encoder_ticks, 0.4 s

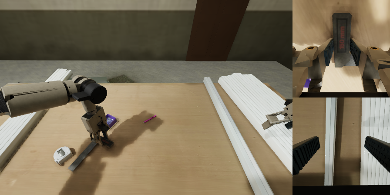R joints 59 58 99 81 -35 45 3, 493 -475 180, 26 0 -96, 0 -100 0, 76. L joints -30 98 42 -49 -139 72 76, 547 196 16, -3 -6 -100, -89 45 0, 29. Base. Camera 169 -2 586, 77 0 -63, 0 -100 0
2721,2713,3172,2966,1649,2560,2085,76,1712,3160,2524,1495,470,2866,2910,29,0,0,2048

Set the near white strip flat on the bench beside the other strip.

2721,2713,3172,2966,1649,2560,2085,76,1697,3159,2517,1497,465,2884,2910,0,0,0,2048
